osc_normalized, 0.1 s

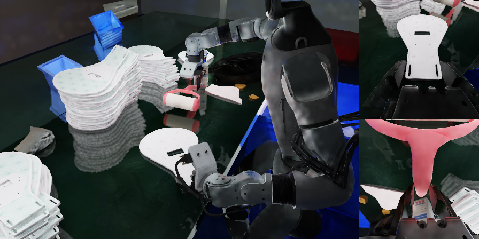R 253 -321 49, -2 2 -100, 97 -23 -2, 27. L 203 114 14, 46 -73 -51, -85 -53 0, 69. Camera 146 632 521, 14 -83 -54, -99 -17 0

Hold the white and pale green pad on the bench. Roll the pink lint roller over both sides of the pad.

[0.007, 0.089, 0.017, 0.038, -0.004, -0.038, 1.00, 0.010, -0.002, 0.000, -0.001, 0.008, 0.068, 0.30]
